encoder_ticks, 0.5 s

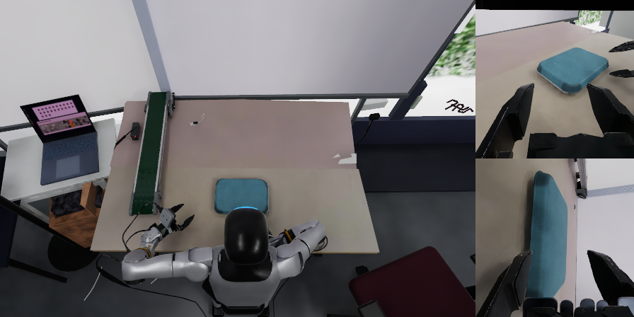R joints -54 -51 107 -47 13 65 -53, 232 -18 69, 78 54 -32, 36 4 93, 63. L joints 29 92 -23 -7 -79 -53 -39, 219 217 135, 72 -68 -18, -69 -73 0, 60. Camera -193 7 1189, 53 1 -85, 2 -100 -1
1430,1469,3261,1510,2196,2789,1444,63,2381,3096,1786,1965,1144,1447,1608,60

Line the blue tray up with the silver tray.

1430,1469,3264,1507,2199,2786,1451,63,2381,3096,1786,1965,1144,1447,1608,60
